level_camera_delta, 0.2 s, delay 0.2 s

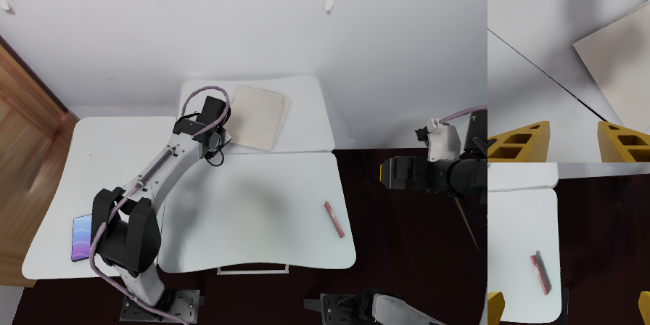R 358 498 236, 2 88 48, 100 -1 -2, 94. L -98 672 425, 0 87 49, 72 -34 60, 33. Camera 802, -1 88 47, 100 1 0

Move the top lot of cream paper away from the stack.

R500500500 L543482534508487499499
